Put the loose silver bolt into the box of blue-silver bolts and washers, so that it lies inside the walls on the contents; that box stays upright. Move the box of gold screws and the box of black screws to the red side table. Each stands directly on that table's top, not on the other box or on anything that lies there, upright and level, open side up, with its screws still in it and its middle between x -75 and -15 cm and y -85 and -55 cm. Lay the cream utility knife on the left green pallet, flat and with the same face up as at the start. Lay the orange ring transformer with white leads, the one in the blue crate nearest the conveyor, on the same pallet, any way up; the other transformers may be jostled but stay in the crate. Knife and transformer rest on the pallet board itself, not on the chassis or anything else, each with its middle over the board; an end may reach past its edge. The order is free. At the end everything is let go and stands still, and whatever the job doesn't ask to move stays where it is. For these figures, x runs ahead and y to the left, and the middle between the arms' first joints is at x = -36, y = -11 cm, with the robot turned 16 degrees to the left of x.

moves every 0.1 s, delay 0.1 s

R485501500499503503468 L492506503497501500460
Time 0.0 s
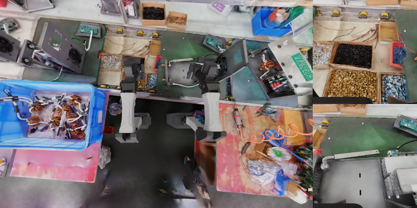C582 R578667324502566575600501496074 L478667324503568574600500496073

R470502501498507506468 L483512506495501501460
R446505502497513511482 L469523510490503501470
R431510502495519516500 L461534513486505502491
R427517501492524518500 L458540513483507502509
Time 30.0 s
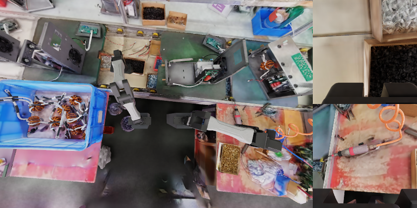C582 R643664230556581515497520402036 L461713345503599516515484598005

R489499577504487503500 L499514421481503499495
R481498574504487502500 L499514422482503499500
R477496571503486500500 L499514423482503499500
R469496566503486500500 L499513427483503499500
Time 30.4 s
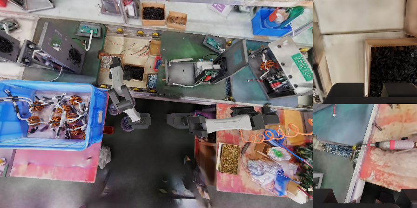C582 R639665259547582532520525405036 L460713331503599513514487598003

R464496564503486500500 L499513429483503499506
R456496560503486501500 L500512436483503499500
R451496556503486501500 L501512442484503499500
R444496549503486502500 L502512451484503499500
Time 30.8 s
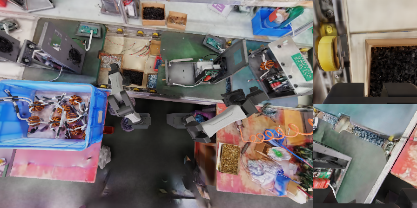C582 R624664282536582545543528414036 L458713320503599511514489598003

R440496543503486502500 L503512457485503498500
R436496534503486502500 L501508482494502499500
R432496528503486502500 L498505504503501500500
R429498521503488503500 L498505503502501501517
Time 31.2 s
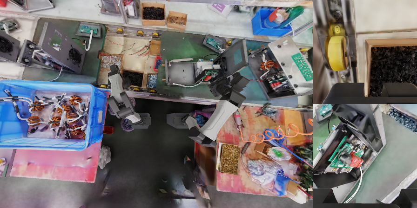C582 R601663298521582554563531429036 L458713318503599511515489598003

R428499516502490503500 L499505501501501500517
R428503515502494503500 L499495500501500500511
R430505516502497503500 L499485500
R431509519502502503500 L493472504504505502521
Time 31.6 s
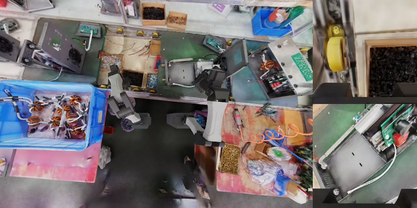C582 R573664303505581558576534445036 L458713318503599511515489598020

R432512524502506503500 L487461510509510504522
R433516531503511503500 L479470517515517507512
R434517536504514503500 L476485519518522508500
R434515541506517504500 L474501521519526508500
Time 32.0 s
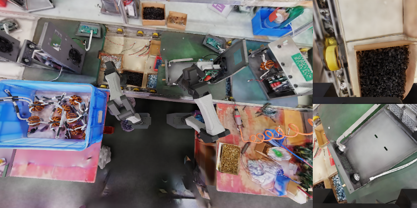C582 R547670307500583556579534449036 L453703322500598521524480595043

R432511545508518505500 L473507527521528509500
R430508548510518506500 L472510529522530509500
R429509547510517507500 L473512531523531510500
R429517545509516507500 L474515530522530509500
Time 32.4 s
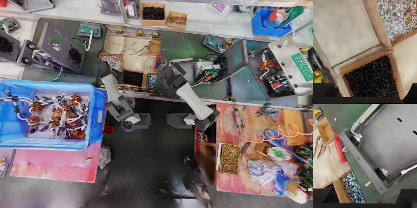C582 R523679317505583556574534442036 L444702329499591541548465580043

R430523543508514506500 L477517528520529509500
R432534540507512505500 L482516524517525507500
R434542537506509504500 L487514521514522506500
R445545531506507504500 L493512514510515503500
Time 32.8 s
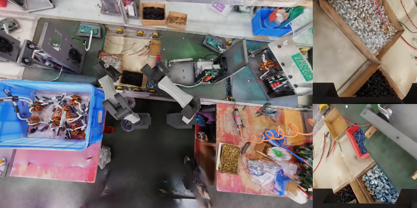C582 R500690328508581558568538438036 L437704336504582557568456559043

R454545528506506504500 L498510509506510501500
R472533521506505503500 L500509506503506500500
R484521518506505504500 L501510504502504499500
R492506515506504504500 L500510503
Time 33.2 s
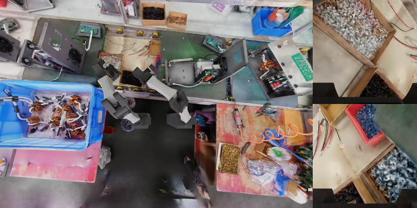C582 R488707333510580559566539436036 L435704338507578562574455549043

R496500513505503503500 L500511502
R499501509503503501500 L500510501
R501503507502502500500 L501508499
R501503507502502500500 L501505499
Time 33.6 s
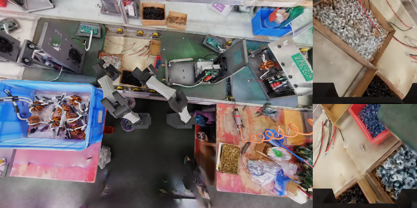C582 R486707335508579561564543437036 L435706339509577563575454547043

R502503506 L501503499
R502504505 L501502499
R502504503 L500501499
R502505502 L500501498
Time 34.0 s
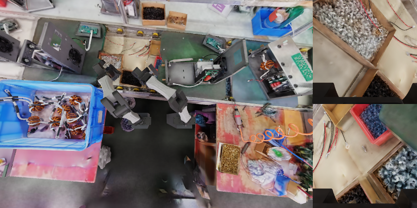C582 R485707336508578563564545437036 L435707339509577563575453547043

R501505501
R501504500
hold
hold
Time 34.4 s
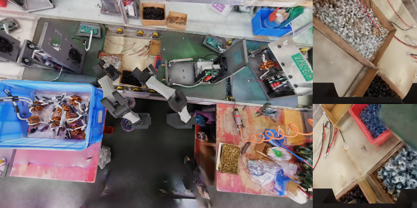C582 R486708336509578562564544437036 L435707339509577563575453547043

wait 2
R499503500 L503502500
R499507500 L504503500
R498512502 L505509501
R497516503 L503513503
R496514509 L501512511
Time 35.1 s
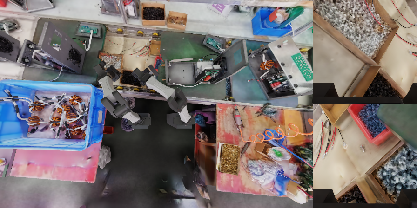C582 R486709336508578562564544437036 L436708338510578562574453548043

R496510513 L501510518
R496506516 L501506524
R495501519 L500502527502499502500
R498502517 L498500525503498503500
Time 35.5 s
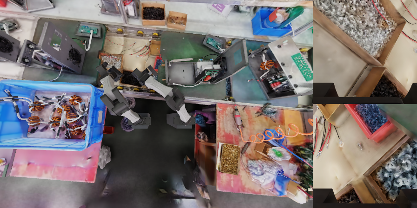C582 R484715338510578562564543436036 L437715340511579560574453548043

R499505513 L497502521503498503500
R499505509 L497502516503498503500
R500506508 L496503514502498502500
R501510506 L497505512502498502500
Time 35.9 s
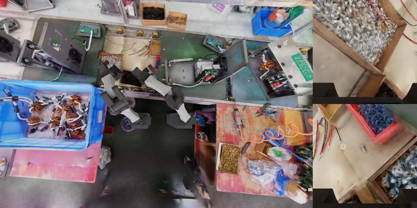C582 R484717341509577563563545436036 L438717343511579560575453548043

R501514505 L497508511502498502500
R501519505 L497511510502499502500
R501524505 L498516508
R502525505499500499492 L499517506501499502485
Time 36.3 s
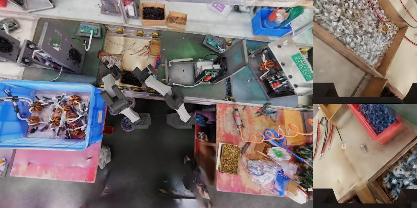C582 R484717341508577563563545437036 L437718345510578562575453547043

R502526504498500499492 L500519504500498502485
R501524503 L499520502498498502494
R501524503 L500520500496497502500
R501522502497500500471 L500519499495497502470
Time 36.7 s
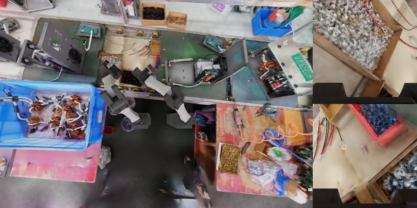C582 R484718342509576564564545438029 L437718347512575566575450544030

R501521502497500500471 L500517498495497502470
R507533493492501498477 L503525489489494499474
R514544483486503497479 L506532479483491495475
R522557472481503493479 L509540468477489493475
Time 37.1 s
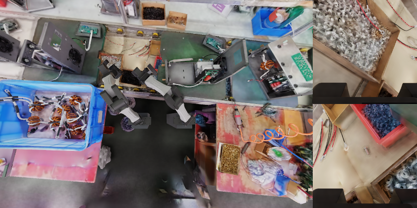C582 R484717343509575566565546439022 L436718348512573567577451541026

R531569462476504490479 L512548458472487491475
R531568462476504490490 L512548459472487492490
R530567463477504490490 L512547459472487492490
R529567463477504490490 L511547460473487492490
R530567464477504490490 L511547460473487492490
R530567463477504490490 L511547460473487492490
R529566463477504490490 L511547460473487492490
R529567463477504490490 L511547460473487492490
R530566464477504490490 L511547460473487492490
R516533485489506498490 L502526477483489495490
R502500506501508506490 L494505493494490498490
R498476514506509511490 L491490500499490499490
R492452522512511516490 L490475507504490499490
R495444521512511515490 L493466507504491499490
R497436521513511515490 L494456508505491498490
R499422520513511515490 L495442507505490498490
R501409519512511515490 L496428506505490499490
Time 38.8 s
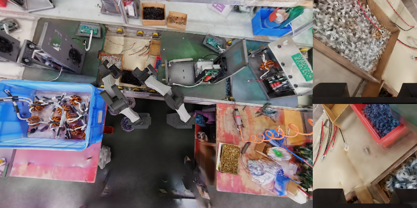C582 R484717343509575566565546439022 L437718347512573567577451541025

R507391522513510515490 L501410507506489499490
R512375526515510516490 L505393510508488499490
R524362526517510516490 L517378510511487500490
R537357523517509516490 L526373507512486499490
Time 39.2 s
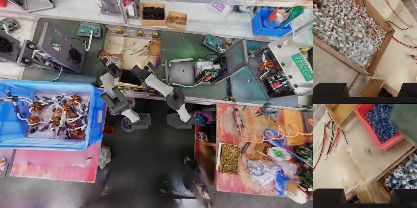C582 R485707341509577563567542439021 L438708346511577563577453544025

R555364512516510515490 L544380498511487498490
R567372503516511514490 L556389490510487496490
R576387495515511513490 L565403484509486495490
R580400491515511513490 L569414480508486494490
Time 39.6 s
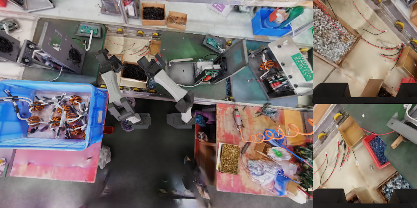C582 R500683341509576565566544440021 L453682345510573567578452540024

R582413489515511513490 L570425480508485494490
R582422489516510512490 L570432480509484494490
R582432488516510512490 L571440480510484493490
R582438486516510511490 L571445480511484492490
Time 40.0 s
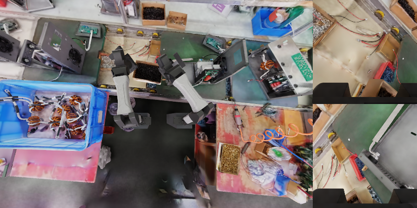C582 R523670333510576564565543438021 L476670339513574566579452538024

R582446484516511510490 L570452479511484491490
R581452483516511509490 L570456480511484490490
R580459481517512508490 L569460481511484488490
R579463481517512506490 L568462483511484487490
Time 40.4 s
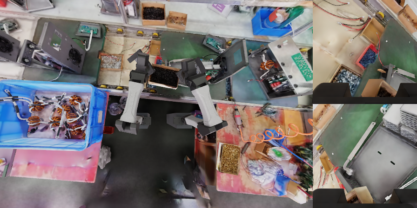C582 R555665321513578562562542434021 L507665329516574565581453534023

R578468480518512505490 L568465484511484486490
R579472481517512504490 L569466487511485485490
R580479480516513503490 L571471491510486485490
R581484480515514501490 L573473495510487484490
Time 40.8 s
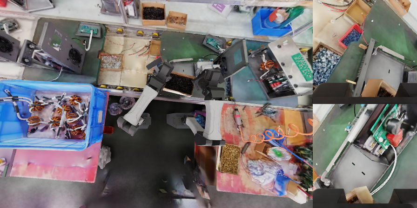C582 R580667307515579559558542430021 L533667317519575564583453530022

R579486480515515501490 L574472498511488484490
R577487479516515500490 L575470499511489483490
R576487478516516499490 L576469501512490482490
R576489477516516499490 L578469502512491481490
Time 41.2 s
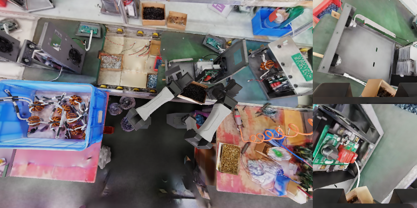C582 R605674292519581555550540423021 L559674307524576560586455522021

R575492477516516498490 L579471503511491480490
R575496475516517499490 L582472504511492480490
R573500473516519499490 L582473505511494480490
R572501471516520498490 L584473505510495479490
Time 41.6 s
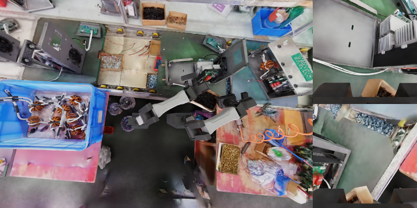C582 R628681278526580553540542418021 L584681299532575558588455510021

R567502474516521498490 L581472509510496478490
R563502476516522497490 L579471512510497478490
R550500484517521498490 L576466510509498475490
R540498490518520500490 L576461507507500473490
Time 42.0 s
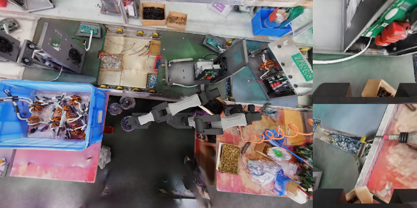C582 R646692265534579551526544414021 L607691292540574554589456495021

R526493498519518503490 L572454502504501471490
R516490504520517506490 L572447496503503470490
R503491510520514510490 L567448487500504470490
R492495514520512515490 L563451480497504471490
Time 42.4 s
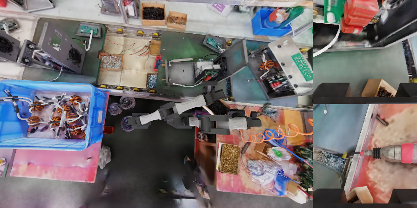C582 R657697259543575550518548414021 L621696291548572551587454483022

R480499517519509520490 L556460471493504474490
R471503520518508524490 L552469464490505476490
R461506521517506527490 L543482459488504481490
R453511520516506531490 L537494456486504485490
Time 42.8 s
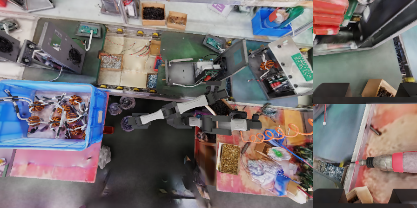C582 R661697258548571551515551415020 L627696291552569550585453477022

R453510520515505531490 L535494456486504485490
R453510521515505530490 L535494456486503485490
R453510521515505530490 L535494456485503484490
R453510521515505530490 L535494456485503484490
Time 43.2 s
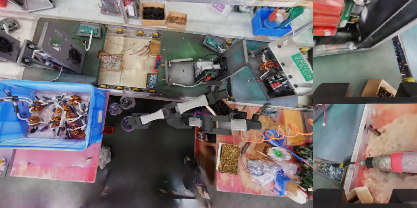C582 R662697258548571551514551415020 L628696291552569550585453477022

R453510521515505530490 L535494456485503484490
R453510521515505530490 L535494456485503484490
R453510521515505530490 L534494456485503484490
R453510521515505530490 L535494456485503484490
R477505510507502515507 L517497477493501492507
R500500500500500500500 L500499499500500500500
R498500499494494497514 L500500498500500500519
R495501498489488495506 L501499497500500499519
R493501497482481492500 L501491497499500497512
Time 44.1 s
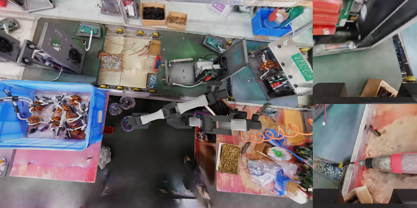C582 R661698257548572550516549414028 L627697291552570549585454475035

R492499496476475488495 L499481497498501495500
R491500493472472486500 L496466496498502494500
R489501491469470485500 L493453494498503493500
R486503488468470486500 L483441498498504493495
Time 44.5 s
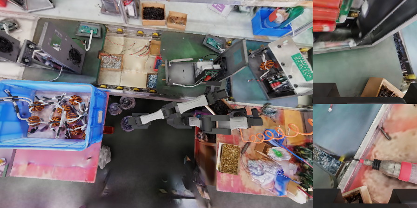C582 R662697258547575546540529413026 L627697290553571547585453475040

R484504486468471488500 L473431503499504493495
R489504477475482493500 L457435513499504496500
R494505467482494497500 L446445521500504498500
R502504452486505499495 L439461524500505501500
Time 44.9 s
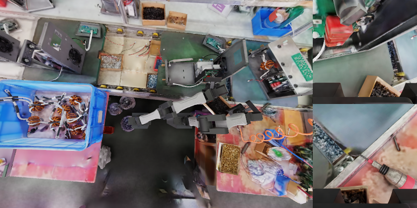C582 R662696257548578541563501423026 L619684293557570543582449474034

R510502436487513498495 L437473524500506503500
R514500427486518498493 L441476521501506504500
R519498421484521497493 L444475518502507504500
R517497418483524498495 L443473516502508504500
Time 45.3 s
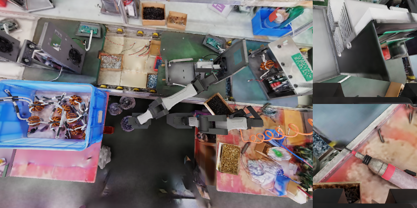C582 R663697246551579534556499417017 L599679304553574542585454474034

R514496416482527500495 L441472516502508504500
R506496419483527501493 L439473517502507505500
R501496419483528503495 L438475517502507506500
R496495423485528503495 L438477515501507506500
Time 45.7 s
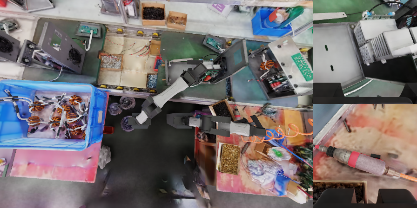C582 R665698229555581520538497408006 L581675314551576540586458471034

R492495425486528504495 L438480514501507507500
R490494428487526504500 L438482514501508507500
R490494429487525504500 L438483514501508507500
R490494435486522504500 L440483515502508507500
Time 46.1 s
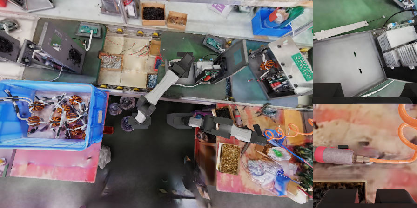C582 R663698215554584507518497402003 L562673323546580538588464469034

R491494441486520503507 L441482517503508506500
R492496458489514504500 L444484519503509506500
R492497472492509504500 L446490521503509506500
R491500485495505505500 L448501523502509507500
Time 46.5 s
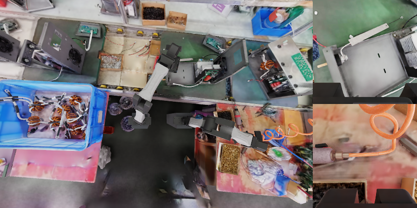C582 R662698208553585501507497400003 L542672332541583537589470466034

R489502494498503506500 L451514524500509508500
R489493495498503503527 L454526525499509509500
R489483495498503501527 L456529526499508509500
R486464501500503497517 L460529528501508509500
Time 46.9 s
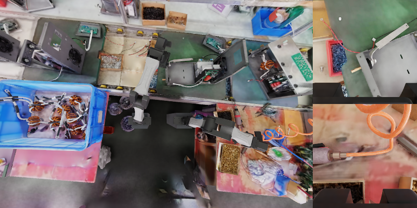C582 R661698207552585498505495400022 L525677342537586535590477462034

R484446511501503493500 L462529530502508508500
R483429515501505489500 L464530532503508508500
R482422518500506487500 L464530535504507508500
R481435518501506490500 L467530537505507508500
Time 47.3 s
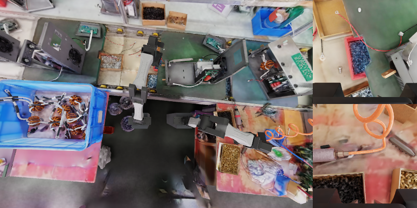C582 R658689208554584496501495400030 L513688349531590530590482459034

R480452519501505495500 L468529537506506508500
R484474514502503499500 L476529532506505507500
R487487509502502501500 L483528527507504506500
R490491505 L492525521507502504500
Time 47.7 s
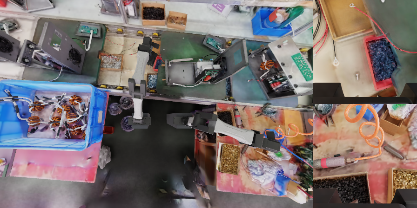C582 R655672212562578493495495400030 L502703358527592528588488455034

R493490504 L498524516506501503500
R495489503 L501521512504501502500
R496489503 L502518512504500502500
R497489502 L501510511504500502500
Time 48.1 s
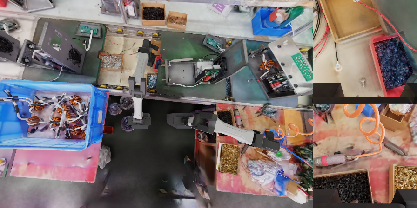C582 R653673213560580493494496400030 L500710361525592529588491453034

R498490502 L500505508504500502500
R499494502 L500502507503500502500
R500498501 L500501505502500502500
L500499505
